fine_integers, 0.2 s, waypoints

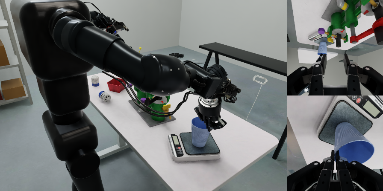R 418 -404 141, 33 13 -93, -6 99 11, 5. L 339 39 272, 31 -64 -71, 90 43 1, 39. Camera -171 -833 652, 48 73 -48, 84 -55 0
41776,-40353,14054,-609,27908,1716,522,33924,3898,27218,12912,20461,-5297,3894

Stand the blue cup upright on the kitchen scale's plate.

41713,-40316,13580,-623,27906,1746,0,33920,3906,27243,12946,20445,-5295,3807
